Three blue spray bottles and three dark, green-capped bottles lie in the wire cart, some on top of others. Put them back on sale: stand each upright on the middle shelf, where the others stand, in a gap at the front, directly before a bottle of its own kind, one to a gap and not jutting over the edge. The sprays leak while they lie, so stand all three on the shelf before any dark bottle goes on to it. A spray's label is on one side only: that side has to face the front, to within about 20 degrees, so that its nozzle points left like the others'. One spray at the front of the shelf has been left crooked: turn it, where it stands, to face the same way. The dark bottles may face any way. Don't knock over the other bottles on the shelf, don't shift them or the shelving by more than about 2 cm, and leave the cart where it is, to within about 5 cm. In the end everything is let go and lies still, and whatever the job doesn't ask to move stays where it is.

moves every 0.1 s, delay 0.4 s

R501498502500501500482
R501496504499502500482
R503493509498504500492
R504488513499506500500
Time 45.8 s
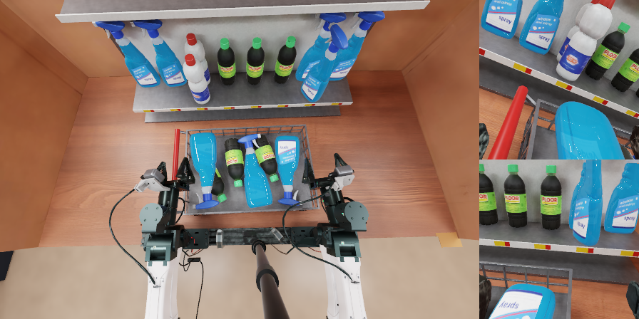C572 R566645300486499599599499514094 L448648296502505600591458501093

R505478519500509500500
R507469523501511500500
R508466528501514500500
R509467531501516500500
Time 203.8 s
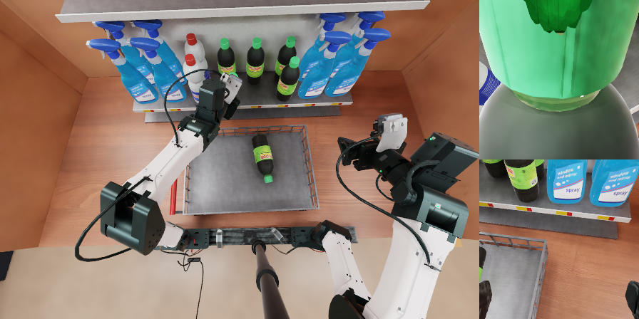C572 R581621306486557581599500516093 L488640359513547587591529471063

L507493520508489484490
L507494518507492488490
L507493517506495491490
L508493519506496492490
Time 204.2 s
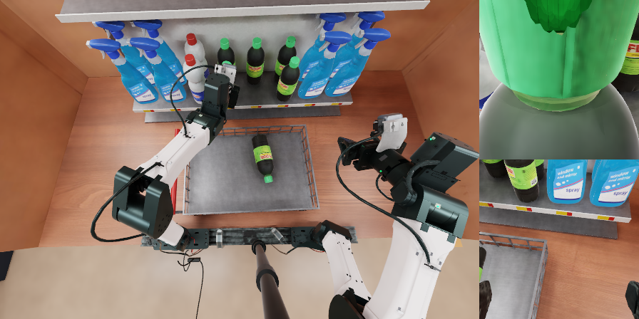C572 R581621306486557581599500516093 L486640368503541591598515490063

L508494517506497493490
L508494515506498494490
L507493513505499495490
L508495510505500496490
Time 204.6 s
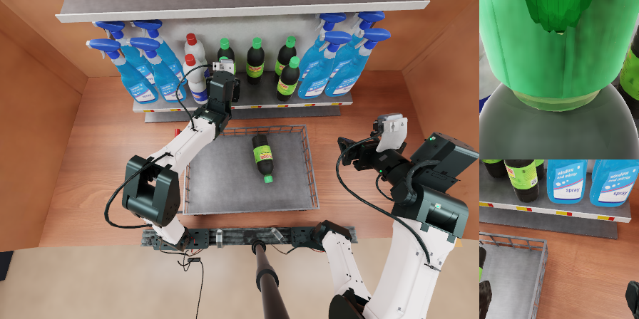C572 R581621306486557581599500516093 L486641372498538592600507500063

L508496508505501496490
L507498506504501497490
L507498504503502498490
L507498504503502498490
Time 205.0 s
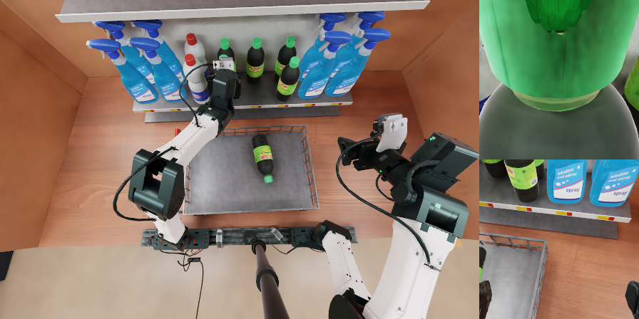C572 R581621306486557581599500516093 L487642375496537593600504503063

L507497504503502498490
L507497504503502498490
L507497504503502499490
L507497504503502499490
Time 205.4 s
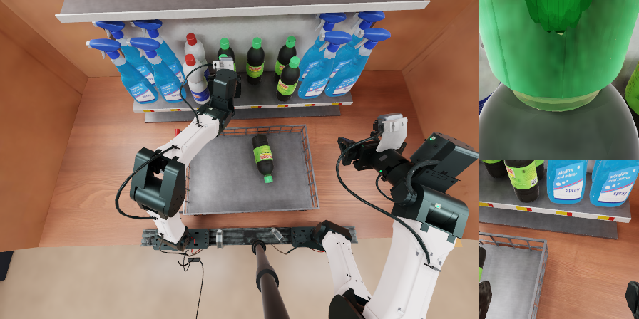C572 R581621306486557581599500516093 L487643376495536593600502504063

L506498502502502499490
L506498501
L505498501
L505498500
L504499500
L503499500
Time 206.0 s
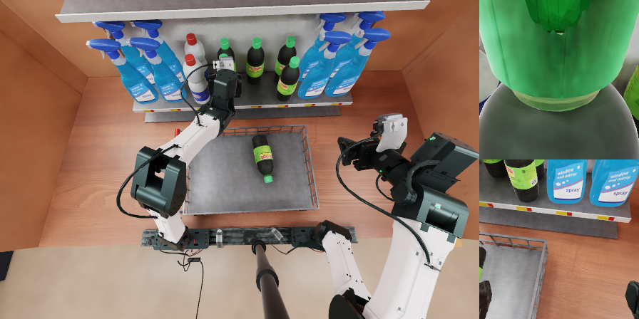C572 R581621306486557581599500516093 L487642377496534594600501504063

L502499500
hold
hold
hold
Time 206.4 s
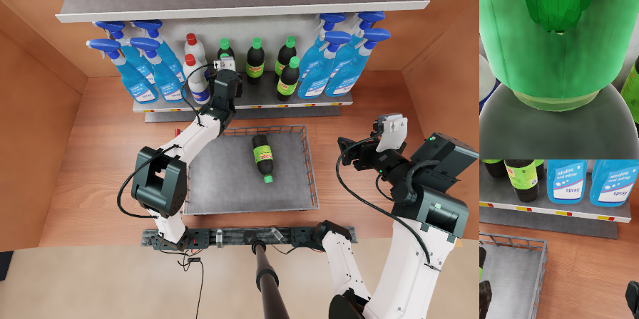C572 R581621306486557581599500516093 L488642377497533594600501503063

L500503502502500500490
L501506504504500499490
L500508503
L499517499499500501490
L498521498498499501490
L498523497499499501490
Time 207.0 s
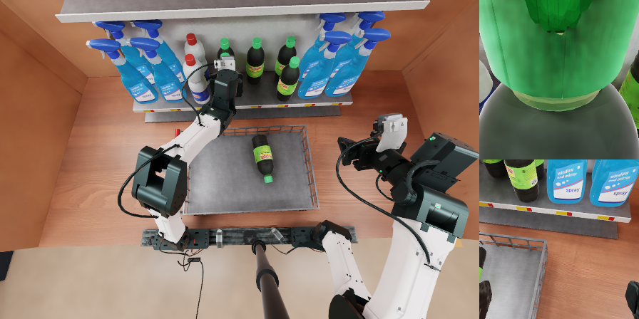C572 R581621306486557581599500516093 L489640378498528596600499502063

L497524495497499502490
L496528494495499503490
L496530494495499503490
L495528494495499503490
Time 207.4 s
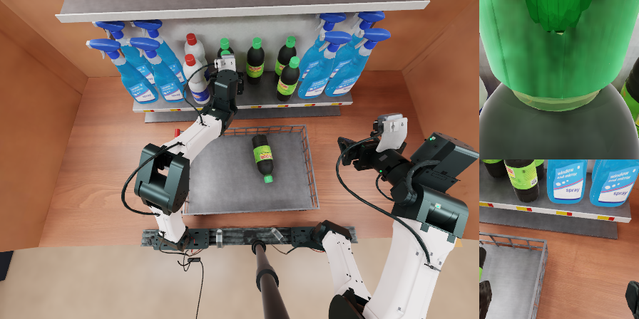C572 R581621306486557581599500516093 L490640380499524597600497502063

L495526493495499503490
L495523493495499502490
L495521493495499502490
L495520494495499502490
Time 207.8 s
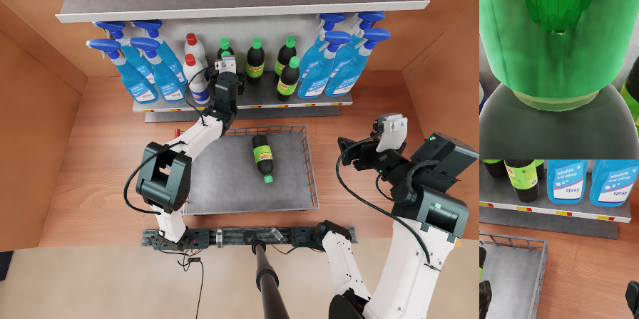C572 R581621306486557581599500516093 L490642380499524597600497502063

L495520494496499502490
L496516495496499502490
L496510497498499501524
L497510497497499501524
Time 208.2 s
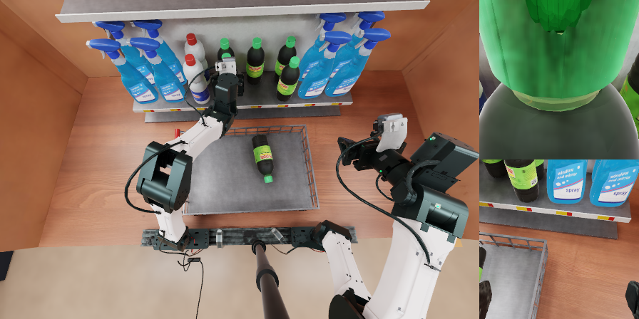C572 R581621306486557581599500516093 L490644379498526597600498502063

L497510497497499501520
L498511497496500501500
L498510497497500501500
L499506498
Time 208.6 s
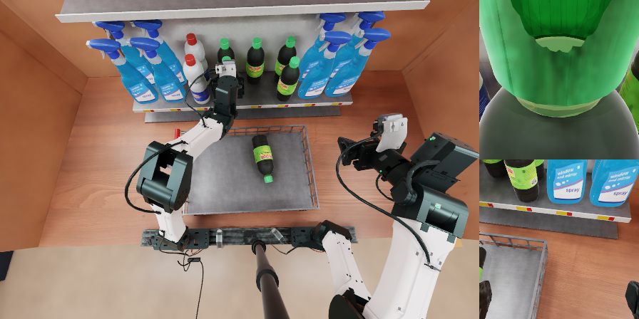C572 R581621306486557581599500516093 L489645379498525597600498503086

L500503499
hold
hold
hold
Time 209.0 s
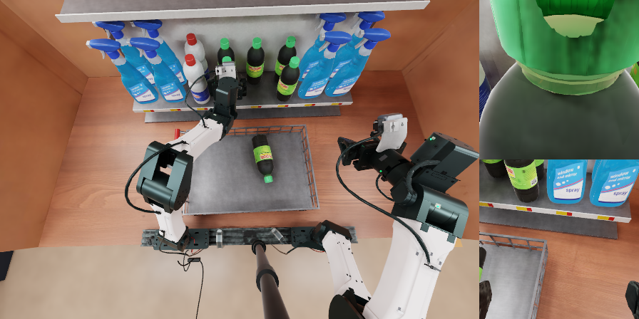C572 R581621306486557581599500516093 L489647378497527596600499503087

L500497497500501500500
L500494493500503500500
L501487486500505500500
L503477481501508499500
L505467474502511499500
L507463468502513500500
L511472468500516507500
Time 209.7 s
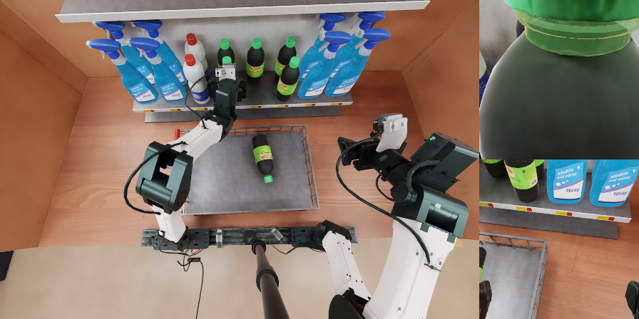C572 R581621306486557581599500516093 L488648376498529596600500502087

L516482471499519513500
L520495475498520517500
L523503477497522520500
L523505479498522521500
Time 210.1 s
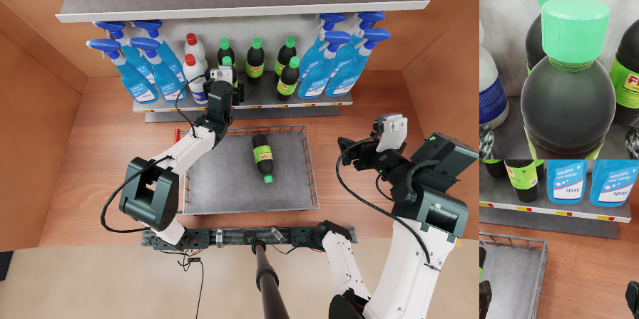C572 R581621306486557581599500516093 L488637365508529595600501491087

L523503479499522521500
L523502479500522520500
L523503479500523520500
L523504479500523520500
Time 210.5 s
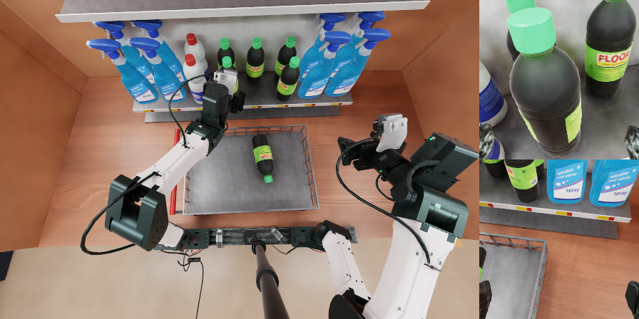C572 R581621306486557581599500516093 L492638358519537591594518473087

L523505478500522521500
L524504478500522520500
L523503479501522520500
L522500480502522519500
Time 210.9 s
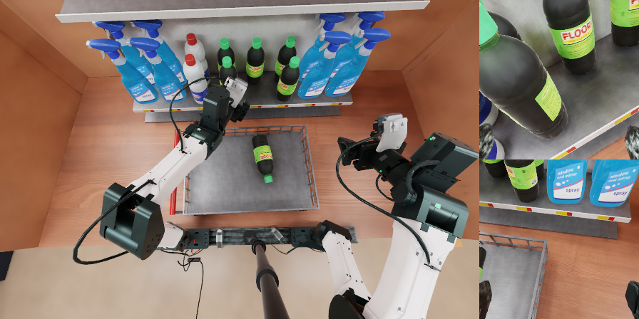C572 R581621306486557581599500516093 L497641352528546584582535454087

L522497481503523519500
L522494482503523518500
L523490483504523517500
L523486485505523516500
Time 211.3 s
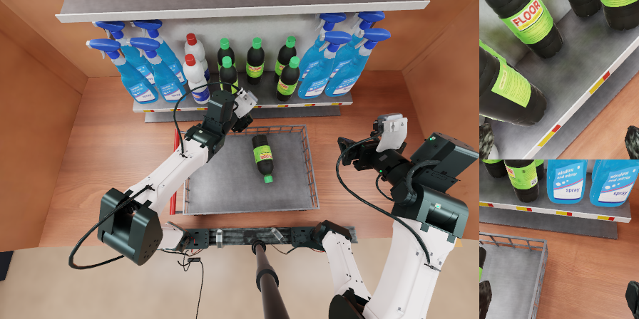C572 R581621306486557581599500516093 L501646345532556576565546439087

L523485485505522515500
L522486485505522515500
L522487485505523515500
L521488486505523515500
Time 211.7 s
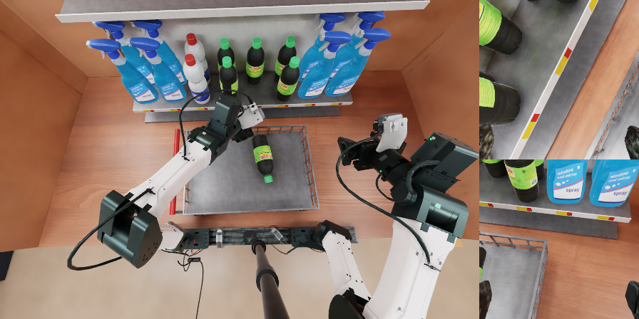C572 R581621306486557581599500516093 L505650337535567566540553425087

L520490486504523515500
L520493486503523515500
L520496486503523515500
L520499487503523515500
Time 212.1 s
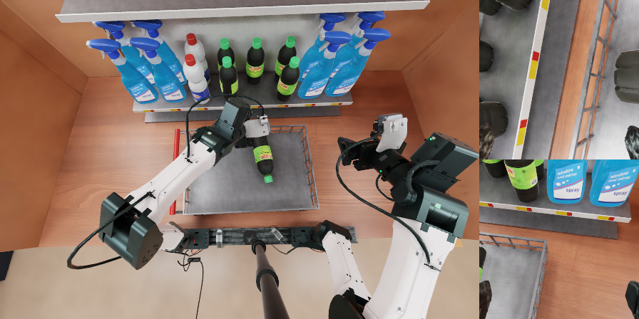C572 R581621306486557581599500516093 L509651329534575556510557418087

L519503487502523516500
L518506488501523516500
L518507488501522516500
L518507489501522516500
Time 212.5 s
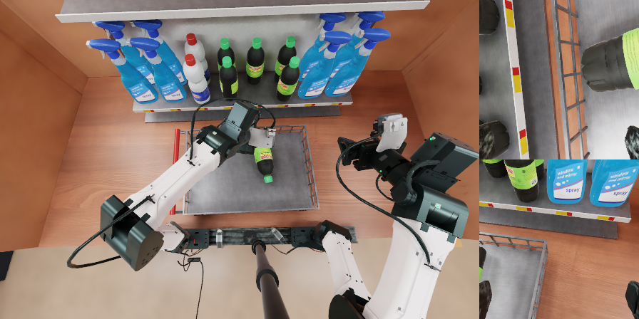C572 R581621306486557581599500516093 L512651323533580549486556418087

L518507488501522516500
L517508489501522516500
L516508489501523516500
L516509489500523516500
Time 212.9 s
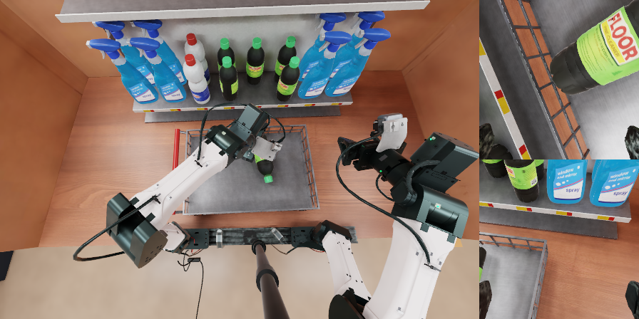C572 R581621306486557581599500516093 L515654315527588539456547424087

L516509489500523515500
L517510489500522515500
L516510489500522515500
L516511489500522516500
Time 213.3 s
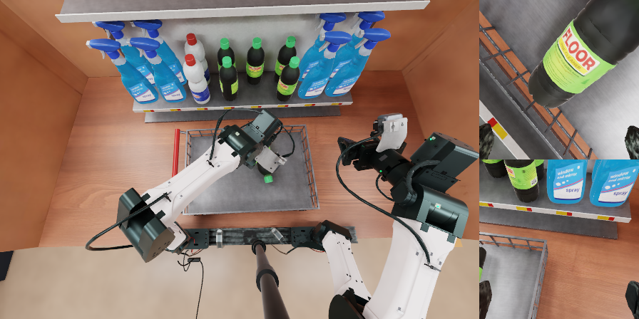C572 R581621306486557581599500516093 L517656310519593532435537434087

L515511489500522516500
L515512490500521516500
L514512492501519514500
L513510496501516511500
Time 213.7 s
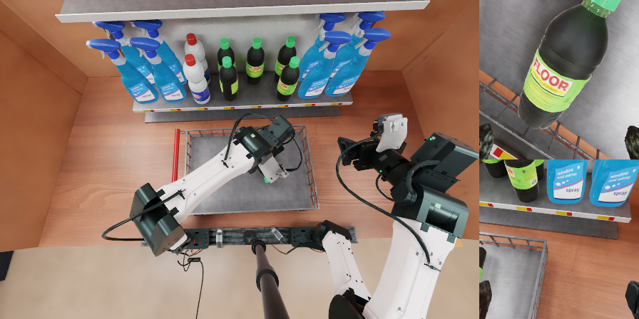C572 R581621306486557581599500516093 L521660303508596525415520451087

L510510499501512509500
L510510501501510507500
L509511501500509506500
L509511500500508506500
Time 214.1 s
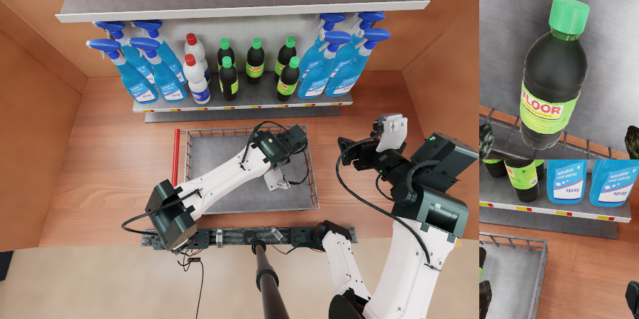C572 R581621306486557581599500516093 L523663299500597524406508466087

L509511499500508506500
L510511499500508506500
L509509501500506504500
L508506502500504502500
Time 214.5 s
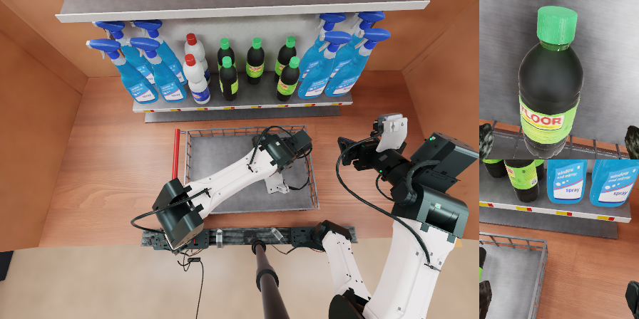C572 R581621306486557581599500516093 L524665298495597525404501474087

L508504503
L508504502
L508504502
L508504502
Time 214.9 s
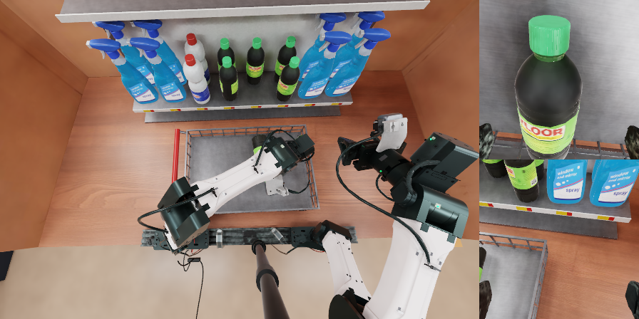C572 R581621306486557581599500516093 L524666298492597525403498478087

L506504502
L504503501
L502501500
hold
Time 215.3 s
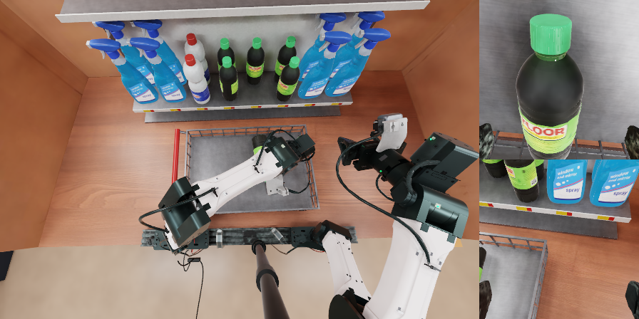C572 R581621306486557581599500516093 L525667298492597525402498478087

hold
hold
hold
L501511506
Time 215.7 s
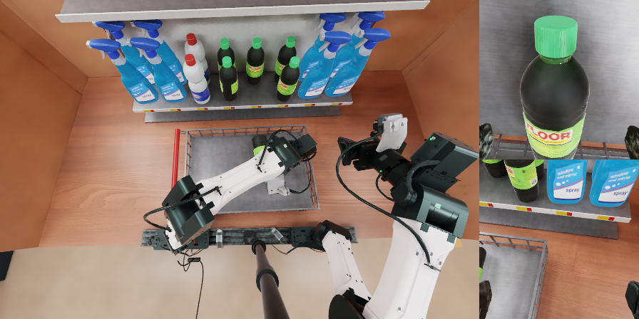C572 R581621306486557581599500516093 L526668298492597525402497480087

L501523512501501501500
L499522510
L492518504499500504500
L490511501498500503500
L490509501499499502500
L490509501498499502500
L490509500498499503500
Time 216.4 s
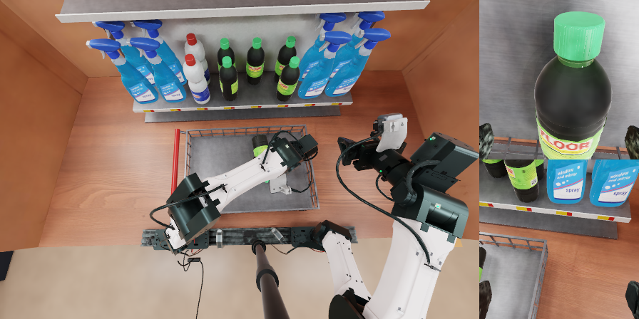C572 R581621306486557581599500516093 L529671300494596527402499482087

L492513502
L495518503
L497522504
L496524505
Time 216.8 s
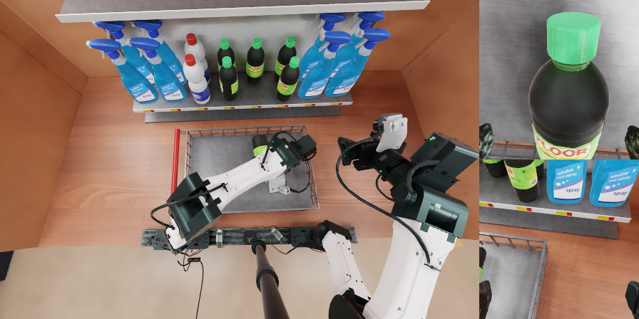C572 R581621306486557581599500516093 L527673301493596526402497482087

L496523504
L496521504
L497518503
L497516502
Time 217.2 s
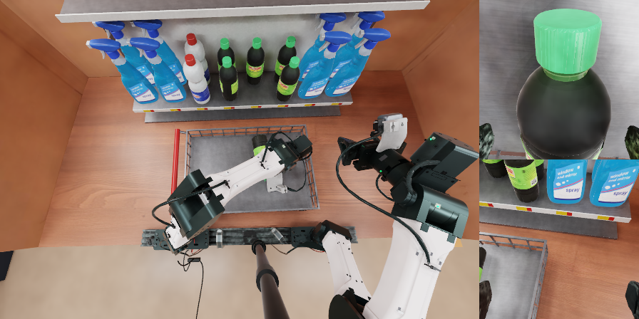C572 R581621306486557581599500516093 L526679303492596526402497481087

L498511500
L498507499
L499504500500500500460
L499503500500499500460
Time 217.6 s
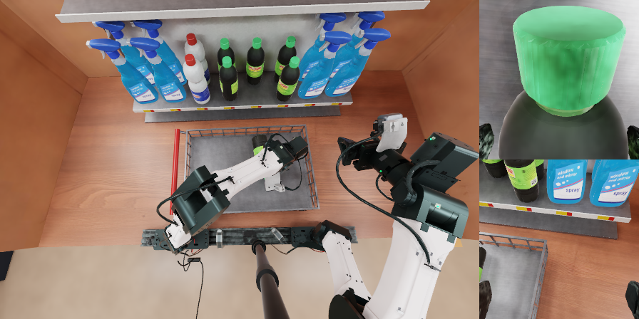C572 R581621306486557581599500516093 L526684304492596526402497481087

L499503500499499500460
L499502499499499500460
L500502499499500500460
L499502500500499500460
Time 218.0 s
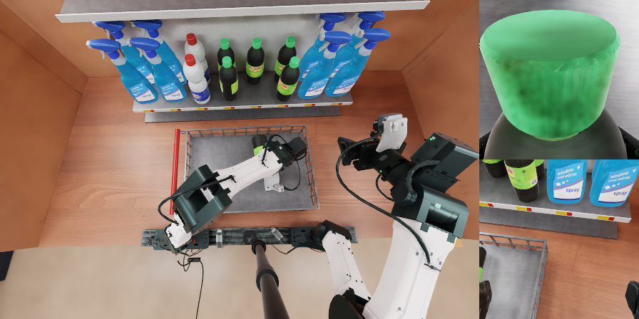C572 R581621306486557581599500516093 L525685304491596526402496482064

L499492500
L499483500
L501467501
L503453502
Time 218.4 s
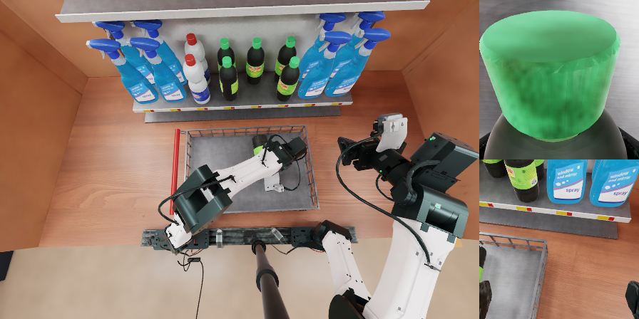C572 R581621306486557581599500516093 L525685304491596526402496482064

L511444508504499494490
L516440514508499492490
L514451514508499492490
L511461512508499493490
L508469510508499494490
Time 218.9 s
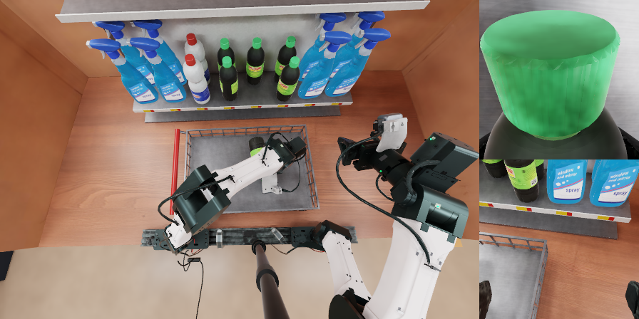C572 R581621306486557581599500516093 L523679301486597518402489482064

L507470510507499494490
L508470510508499494490
L508470510508499494490
L506472509507499495490
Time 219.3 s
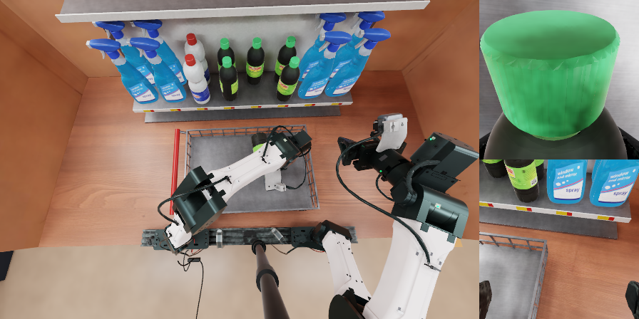C572 R581621306486557581599500516093 L524675301487597519402490482064

L503476508506500496490
L501481505505500497490
L501487503504500498490
L500493502
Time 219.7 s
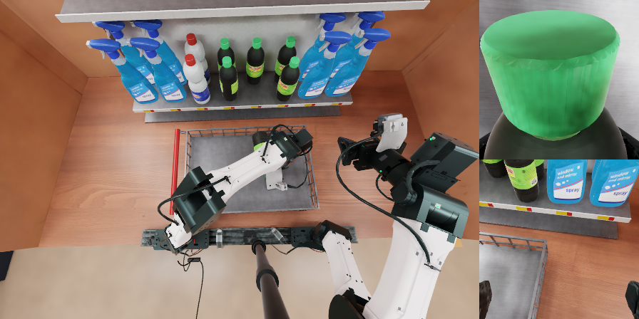C572 R581621306486557581599500516093 L526672303490597521402494481064

hold
hold
hold
L501496501500498498490
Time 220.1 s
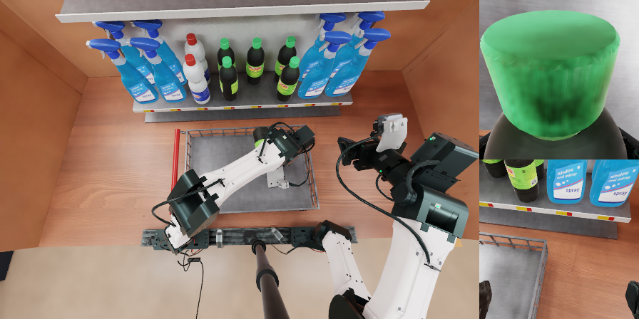C572 R581621306486557581599500516093 L526668304492596525402497481064

L502490502500496497490
L504485505501493493490
L506482508501490489490
L506482511501486485490
L509481513502483481490
L510481514502481479490
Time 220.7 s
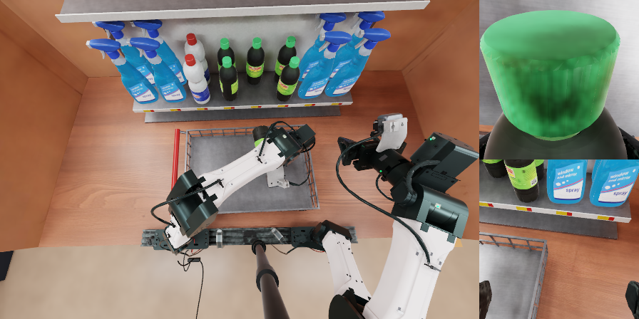C572 R581621306486557581599500516093 L526665305492596526402498478064

L509484513501480480490
L507488512500480481490
L506492512500480481490
L505494512500480481490
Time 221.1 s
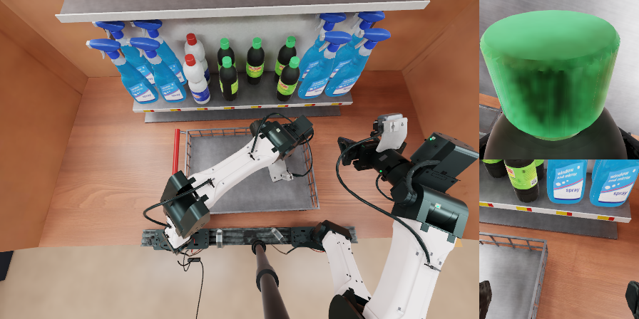C572 R581621306486557581599500516093 L527658311504595531410517461064

L502496511499480482490
L500498512498480482490
L500500513498480482490
L500500513498480482490
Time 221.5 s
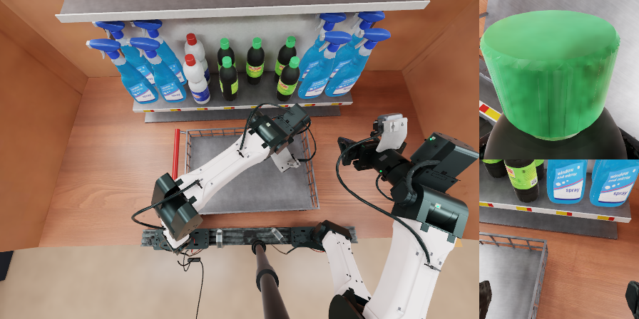C572 R581621306486557581599500516093 L529652317516591538426537444064

L501499513498481482490
L501499514499481481490
L500498515499481481490
L499498515499481481490
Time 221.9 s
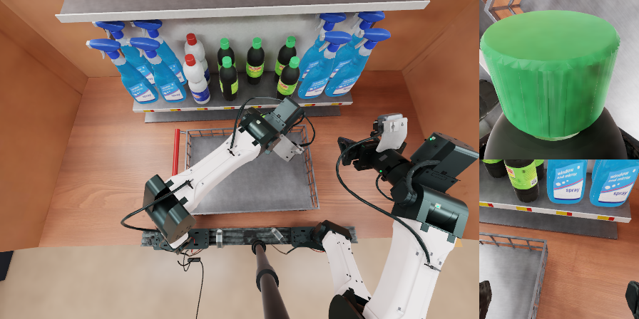C572 R581621306486557581599500516093 L528649323522587545445549432064

L498498516499481481490
L498498517500481481490
L497498519500481481490
L496497520501481481490
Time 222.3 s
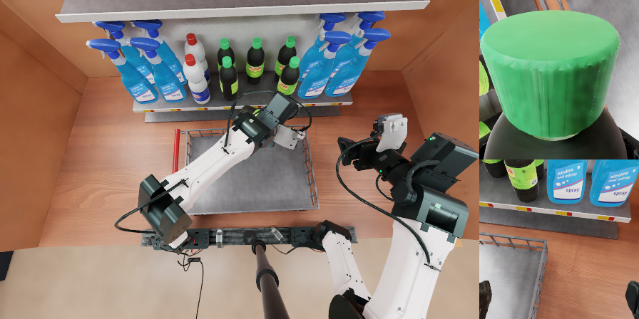C572 R581621306486557581599500516093 L528646330528579554475560424064

L496497520501481481490
L495498520501482481490
L495498520500482481490
L495499521500482481490
